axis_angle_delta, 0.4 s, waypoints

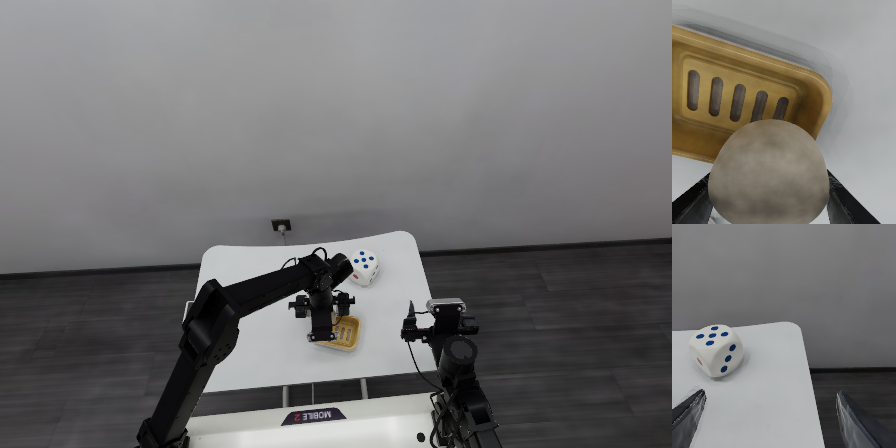R 242 -301 185, 97 -3 -25, -4 -100 -2, 83. L 296 -41 63, 1 -1 -100, 4 100 -1, 65. Camera -88 -61 952, 62 -4 -79, -9 -100 -2

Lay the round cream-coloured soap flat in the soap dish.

right position: 0.0 0.0 0.0
left position: -2.0 -1.5 0.5; rotation: 0.36 0.27 -0.89 4.4; gripper: 2.4
